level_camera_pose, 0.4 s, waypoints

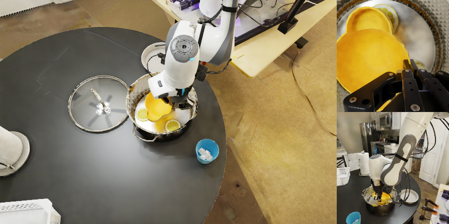R 19 827 425, -5 100 5, 91 6 -41, 5. Camera 904, 0 90 44, 100 0 0
R505707356495600505591506459005

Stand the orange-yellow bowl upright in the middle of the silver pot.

R504708354494600503591507459000
